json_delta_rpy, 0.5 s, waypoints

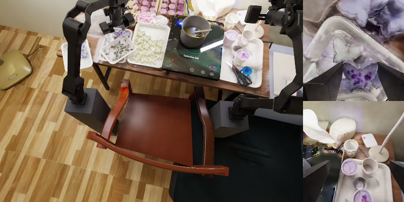R 351 -403 304, 78 -2 -62, 0 -100 2, 86. L 421 262 44, 11 10 -99, 56 -83 -2, 45. Camera -281 15 851, 34 2 -94, 10 -100 2

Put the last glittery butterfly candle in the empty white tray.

{"right": {"position": {"x": 0.0, "y": -0.2, "z": 0.2}, "rotation": {"roll": 0.0, "pitch": 0.0, "yaw": -0.1}}, "left": {"position": {"x": -5.5, "y": 13.1, "z": 30.9}, "rotation": {"roll": 0.0, "pitch": -0.1, "yaw": -0.9}, "grip": 0.47}}
